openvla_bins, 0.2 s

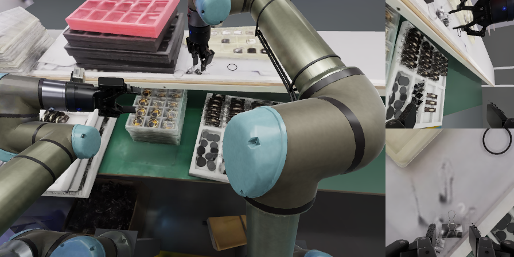R 27 -258 706, 3 53 85, 60 67 -44, 45. L -165 -82 519, 88 -1 48, 42 -49 -77, 87. Camera 753, -3 -53 -85

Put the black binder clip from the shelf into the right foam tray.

128 131 134 128 127 127 133 128 128 128 128 128 128 254
